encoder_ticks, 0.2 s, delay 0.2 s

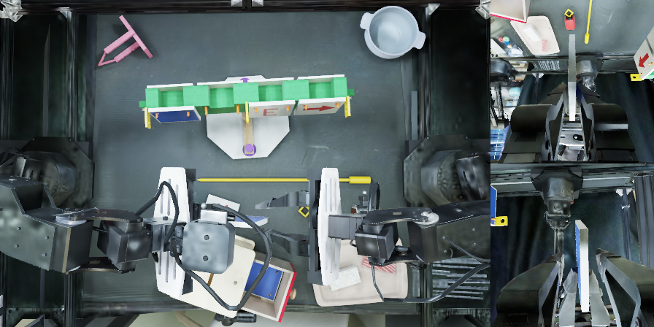R joints 13 -18 16 -18 41 -157, -58 -29 339, 1 79 -61, -100 1 0, 29. L joints -12 -7 -6 9 61 -12, -60 23 361, -2 -67 -74, 100 -3 0, 7. Camera 4 -9 862, 4 1 -100, 0 -100 -1
2195,1844,2224,1843,2514,265,29,1916,1966,1979,2149,2739,1909,7

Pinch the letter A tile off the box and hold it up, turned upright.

2205,1816,2240,1838,2528,271,32,1916,1966,1979,2151,2739,1909,0
